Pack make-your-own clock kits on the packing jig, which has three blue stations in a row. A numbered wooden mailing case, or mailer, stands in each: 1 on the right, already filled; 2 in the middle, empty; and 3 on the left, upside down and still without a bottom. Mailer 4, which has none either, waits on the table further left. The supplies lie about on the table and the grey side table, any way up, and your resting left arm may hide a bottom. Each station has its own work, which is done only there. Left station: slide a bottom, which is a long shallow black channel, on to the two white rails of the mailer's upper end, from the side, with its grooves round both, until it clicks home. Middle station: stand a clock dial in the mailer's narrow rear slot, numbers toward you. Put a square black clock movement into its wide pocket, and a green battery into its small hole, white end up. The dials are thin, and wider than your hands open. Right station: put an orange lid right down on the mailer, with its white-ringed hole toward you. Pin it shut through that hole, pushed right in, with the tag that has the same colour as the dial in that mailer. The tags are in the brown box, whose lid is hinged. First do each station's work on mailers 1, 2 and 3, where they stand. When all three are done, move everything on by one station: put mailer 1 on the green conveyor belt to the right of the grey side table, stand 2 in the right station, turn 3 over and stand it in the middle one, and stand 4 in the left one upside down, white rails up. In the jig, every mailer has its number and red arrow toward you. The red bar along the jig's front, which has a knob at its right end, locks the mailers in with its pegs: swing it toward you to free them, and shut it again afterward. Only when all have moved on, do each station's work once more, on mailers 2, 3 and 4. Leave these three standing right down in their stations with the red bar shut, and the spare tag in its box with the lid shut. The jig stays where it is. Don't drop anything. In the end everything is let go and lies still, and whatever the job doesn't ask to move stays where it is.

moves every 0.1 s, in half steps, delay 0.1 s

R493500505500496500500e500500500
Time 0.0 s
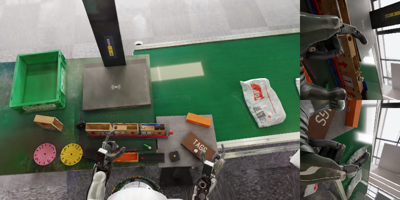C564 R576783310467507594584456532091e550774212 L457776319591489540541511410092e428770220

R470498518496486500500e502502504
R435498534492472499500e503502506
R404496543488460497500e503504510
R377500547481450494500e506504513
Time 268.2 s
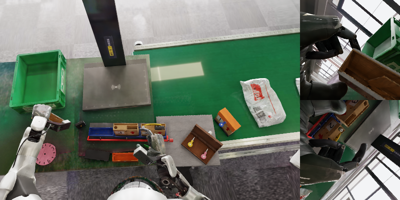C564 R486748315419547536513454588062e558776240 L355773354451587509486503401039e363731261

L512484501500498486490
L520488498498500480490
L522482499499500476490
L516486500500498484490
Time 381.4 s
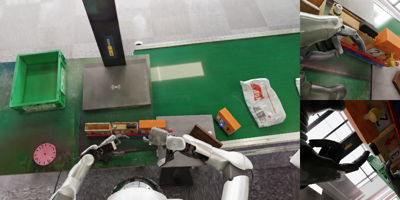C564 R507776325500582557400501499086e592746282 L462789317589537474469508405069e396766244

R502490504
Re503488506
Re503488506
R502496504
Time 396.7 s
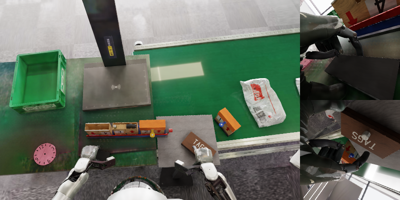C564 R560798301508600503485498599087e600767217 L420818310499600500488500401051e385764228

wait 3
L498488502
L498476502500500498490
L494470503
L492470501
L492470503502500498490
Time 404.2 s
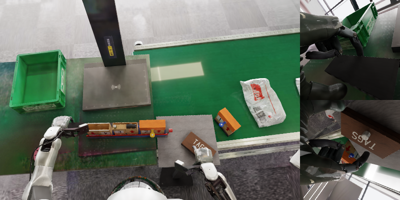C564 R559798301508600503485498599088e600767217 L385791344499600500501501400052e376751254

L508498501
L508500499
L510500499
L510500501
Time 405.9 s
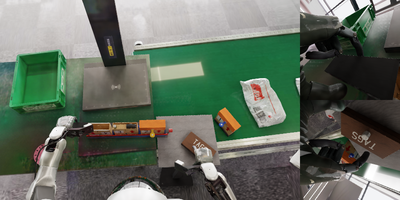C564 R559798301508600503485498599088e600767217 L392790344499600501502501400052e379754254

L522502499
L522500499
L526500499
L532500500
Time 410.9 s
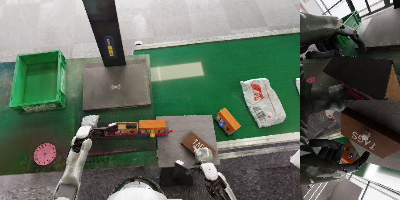C564 R559798301508600503485498599088e600767217 L424790345501600501501501400071e403763257

L496500498
hold
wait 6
L500488500
L500476500
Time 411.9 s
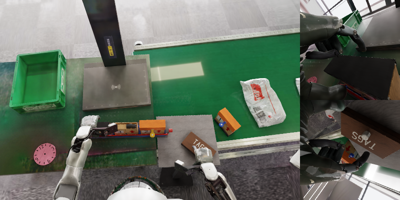C564 R559798301508600503485498599088e600767217 L423790345500600500501500400071e403763257

L500468502
L502468504
L504468504
L504476502
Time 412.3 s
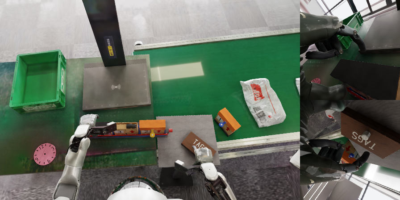C564 R559798301508600503485498599088e600767217 L423785345500600500502500400071e403762258

L500476500
L498474500e515500504
L496470502e515500506
L500470500
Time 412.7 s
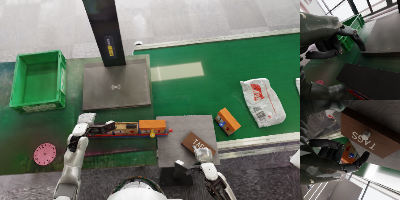C564 R559798301508600503485498599088e600767217 L422780344500600500502500400071e404762259

L496468500
L496472500
L496472500502502500471
L496472500500502500471
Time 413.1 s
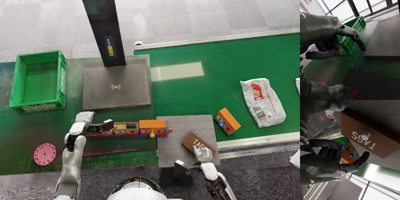C564 R559798301508600503485498599088e600767217 L421775344500600500501500400066e404761261

L492468501500500500487
L492468501
L494468501
L496472500
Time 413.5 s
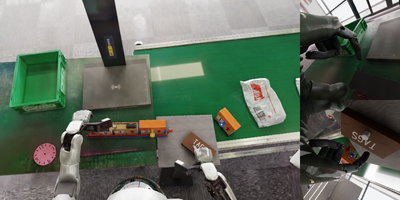C564 R559798301508600503485498599088e600767217 L418768343500600499501499400044e404760263

L500484502
L504494502
L504498500
L504498500
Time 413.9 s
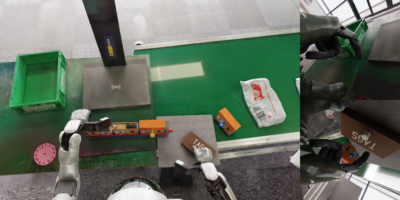C564 R559798301508600503485498599088e600767217 L418766344500600500501500400044e404760264

hold
L504500502
hold
hold
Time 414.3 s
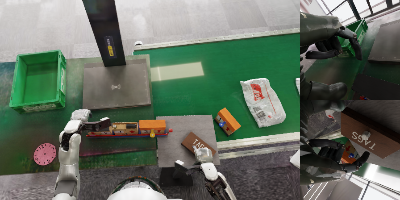C564 R559798301508600503485498599088e600767217 L418766344500600500501500400044e404760263

L496506502e498500498
L481524506496496498500e488500497
L457548507490492497500e473498495
L430568508486486498500e461494490
L408584505483482496500e450492490
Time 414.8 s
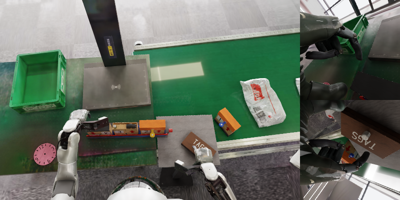C564 R559798301508600503485498599088e600767217 L413773345502600496504496400044e401759263

L385594497481478496500e444490486
L364598488482474498500e440486485
L350594477484470498500e440482483
L343588464486468498500e439480481
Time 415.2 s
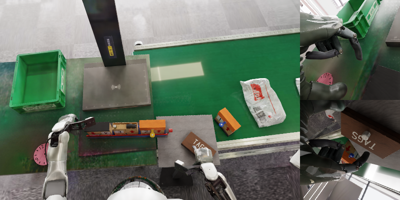C564 R559798301508600503485498599088e600767217 L387794344508598484522483404044e389756260

L339578452488466499500e441478481
L342564444490468503500e448478482
L356550440493470505500e454478483
L378536442494474505500e460480485
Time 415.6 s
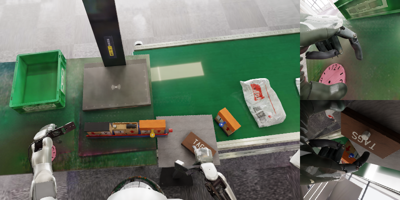C564 R559798301508600503485498599088e600767217 L356807334512597480543477413044e379752257

L406524452496480502500e471484489
L442512468496488502500e483488494
L474504487e492494499
L492500497
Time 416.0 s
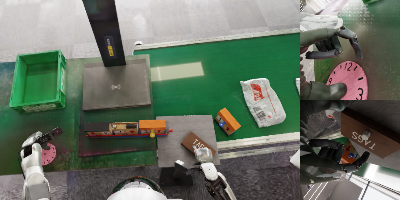C564 R559798301508600503485498599088e600767217 L344811328513597479551476418044e375750255

hold
hold
hold
hold
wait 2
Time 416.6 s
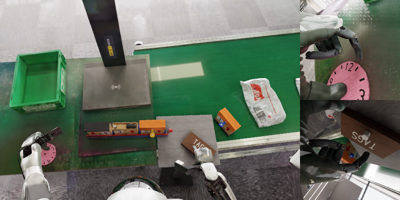C564 R559798301508600503485498599088e600767217 L344811327512597479552476418044e375750255

hold
L500510500
L500522498
L502530496
L504526496
L504518498
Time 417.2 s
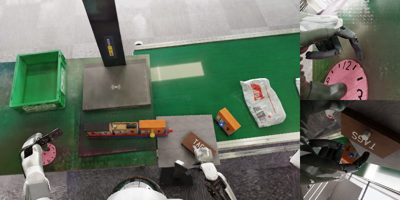C564 R559798301508600503485498599088e600767217 L343815327512597479552476418044e375750256

L505510487
L505504477
L502504468
L498502468
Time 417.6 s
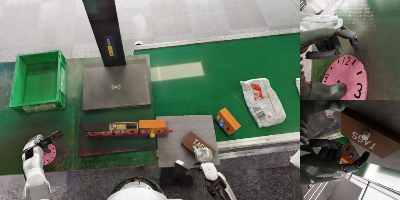C564 R559798301508600503485498599088e600767217 L344816324512597480551476418044e375751253

L500504466
L500502466
L499504476
L498502480
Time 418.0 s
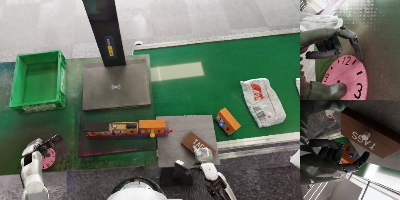C564 R559798301508600503485498599088e600767217 L344816318512597479552476418044e374754246

L500500480
L499502474
L499502476
L499502478
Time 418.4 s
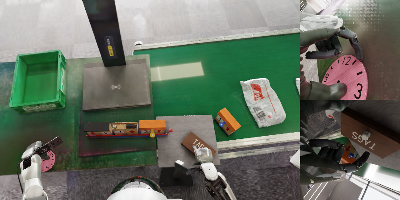C564 R559798301508600503485498599088e600767217 L344816315512597480551476418044e374755242

L500502482
L500502484
L498500486
L498500486
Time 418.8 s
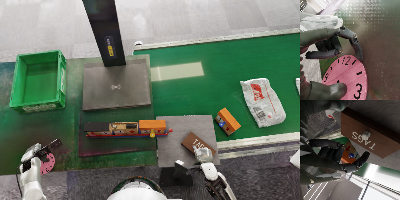C564 R559798301508600503485498599088e600767217 L344816312512597479551476418044e373755238

L498500486
L499502488
L499502488
L501500488
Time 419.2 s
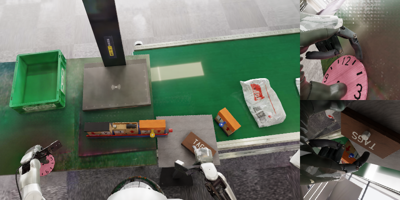C564 R559798301508600503485498599088e600767217 L344816310512597479551476418044e373756236

L501500488
L499502488
L499502488
L498500486
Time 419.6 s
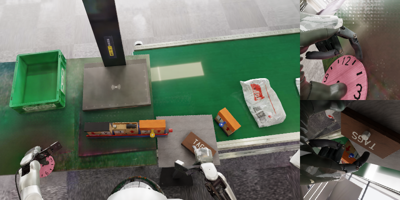C564 R559798301508600503485498599088e600767217 L344816308512597479552476418044e373756234

L500500486
L499500488
L499502492
L500500496
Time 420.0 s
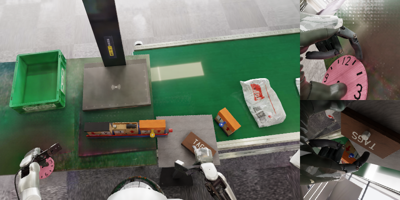C564 R559798301508600503485498599088e600767217 L344816306512597479552476418044e373756232

hold
hold
hold
L500490500502500498500
L500478502
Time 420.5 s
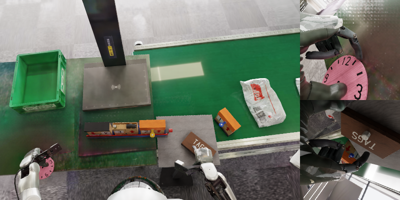C564 R559798301508600503485498599088e600767217 L344816306513597479552476418044e373756232

L496470504502498498500
L497470506502498496500
L498480504
L498478502508494485487
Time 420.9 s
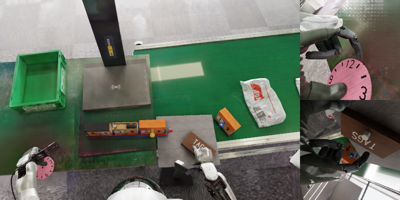C564 R559798301508600503485498599088e600767217 L344811306515597480552475418044e372755231

L498474500513488472487
L494472497512484468495
L495476494510484467500
L495476491510482467500
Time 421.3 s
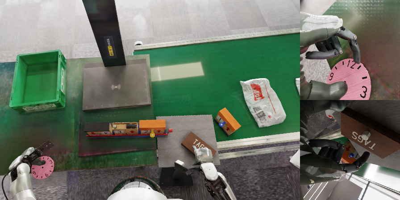C564 R559798301508600503485498599088e600767217 L344806306535593490553471420032e371755230

L494478487508480467500
L494482483506480469500
L496484480506478469500
L495488476504476467500
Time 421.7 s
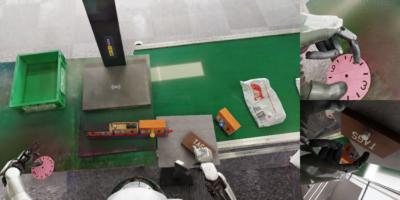C564 R559798301508600503485498599088e600767217 L343801304556583502556463426032e372755230

L497492474502476468500
L497496472503476470500
L497498472503476471500
L500502480502484482500
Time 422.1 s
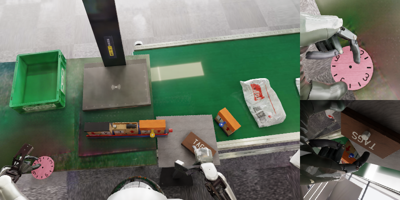C564 R559798301508600503485498599088e600767217 L342798298572568514559452435032e374757228

L500504482500484484500e504502481
L501506476499478478500e503502475
L497508476498484484500
L499508476500484484500
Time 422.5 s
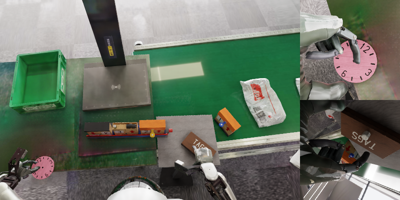C564 R559798301508600503485498599088e600767217 L342799294578558524560445442032e375758225

L501508474499478478500
L501512478500482482500
L501516476496482486500
L499512476500476482500
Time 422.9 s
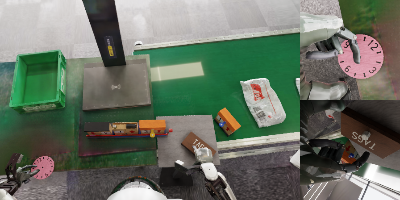C564 R559798301508600503485498599088e600767217 L341800290580547536559437449032e376758221

L501516470494484487500
L501516474496484486500e489484461
L501514476498478482500
L501514476496482486500
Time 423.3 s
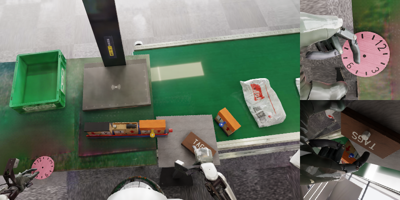C564 R559798301508600503485498599088e600767217 L341802285579537549558429460032e374755212

L503516477498482486500
L505518475500476484500
L506518479498480486500e503492471
L508518479498480486500e503492473
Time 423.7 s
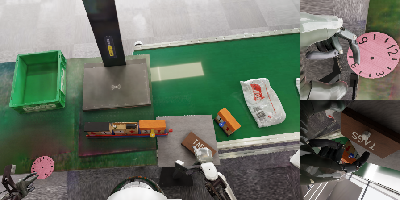C564 R559798301508600503485498599088e600767217 L341804282575530560556424467032e376755207

L503518477498476486500
L506518479499482488500
L504516481500480486500e506496479
L502518480500472484500e507492475
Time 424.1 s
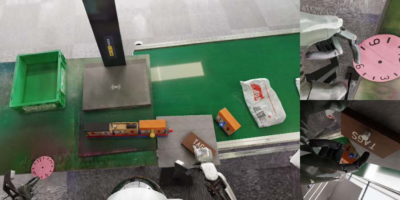C564 R559798301508600503485498599089e600767217 L342807278567523570553419476032e378755203

L506518479497480488500
L508518483499480488500
L506520481502472486500
L504516485501480488500e502492482
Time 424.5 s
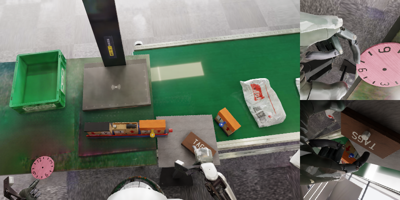C564 R559798301508600503485498599089e600767217 L342811274554516582548413486032e380754198

L505516487501478488500e496486480
L502518484499474488500
L506518485501480490500
L505514489503480492500
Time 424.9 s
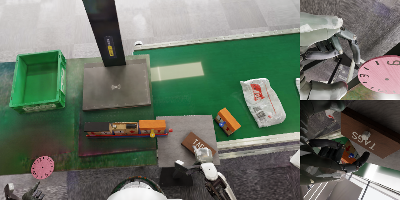C564 R559798301508600503485498599089e600767217 L343814272543512589543410492032e382754196

L503516490503474490500e517506490
L507516491503478490500e515504492
L507516491501480492500
L503516494503474490500
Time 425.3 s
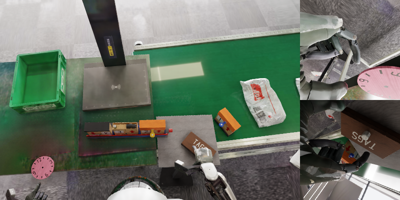C564 R559798301508600503485498599089e600767217 L343817270527508596537407497032e386756195

L504514498503476490500
L504512500503476492500
L502510502505476491500
L504512504505476491500
